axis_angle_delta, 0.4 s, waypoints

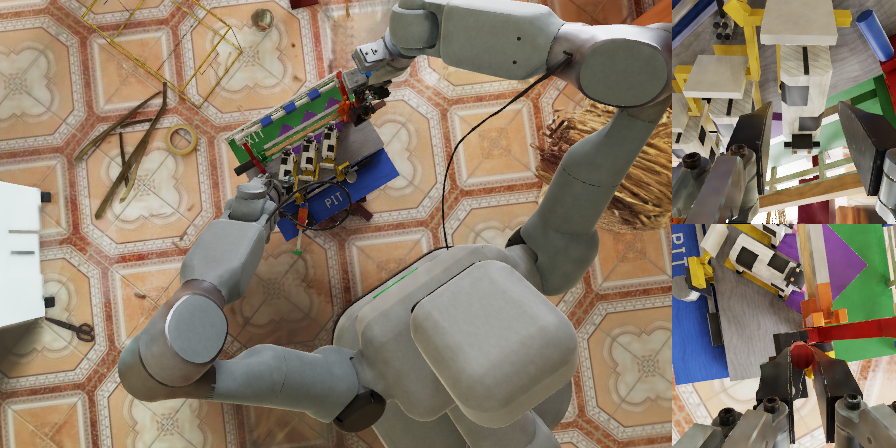R 479 -145 505, 4 32 -95, 99 -16 -1, 12. L 452 100 403, 29 -32 -90, 65 76 -6, 38. Camera 223 91 1533, 4 -3 -100, -56 -83 0

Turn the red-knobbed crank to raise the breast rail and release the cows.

right position: 0.0 0.0 0.0; rotation: -0.10 0.52 0.85 0.1; gripper: 0.0
left position: -0.1 0.3 0.5; rotation: -0.26 -0.73 0.63 0.2; gripper: 3.8
